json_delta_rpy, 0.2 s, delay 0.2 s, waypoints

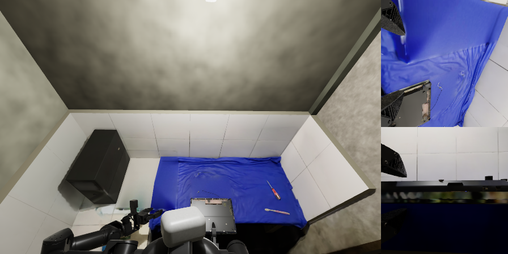R 266 -202 15, 100 -2 0, 0 0 -100, 56. L 330 192 149, 58 -58 -58, -27 -80 53, 92. Camera -45 -29 1367, 70 0 -72, 1 -100 1

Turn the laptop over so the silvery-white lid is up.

{"right": {"position": {"x": 3.9, "y": 3.9, "z": 1.8}, "rotation": {"roll": 0.3, "pitch": -0.5, "yaw": 0.1}, "grip": 0.00}, "left": {"position": {"x": -0.4, "y": 0.6, "z": 0.1}, "rotation": {"roll": 0.2, "pitch": 0.0, "yaw": 0.1}}}
